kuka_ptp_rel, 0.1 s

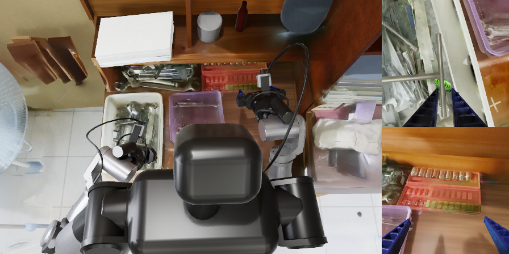R joints -10 -7 -6 -138 -13 86 -92, 438 -223 194, 80 11 -60, 13 -99 0, 103. L joints 12 39 -14 -144 29 80 67, 253 183 69, 41 -25 -88, -28 -95 14, 21. Camera -40 15 1210, 32 0 -95, -4 -100 -1

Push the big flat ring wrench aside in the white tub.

L: PTP_REL {A1 -3.69, A2 -1.41, A3 -0.10, A4 0.85, A5 -0.31, A6 3.13, A7 -2.36}
L: GRIP(0.0)
